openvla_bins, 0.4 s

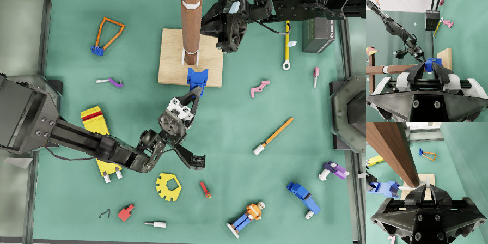R 44 -240 746, -81 3 58, 9 -98 18, 10. L 37 -64 711, 63 -74 22, -2 27 96, 20. Camera 795, -3 -17 -98

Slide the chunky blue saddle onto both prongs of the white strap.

128 128 128 128 128 128 2 120 126 128 136 130 126 22
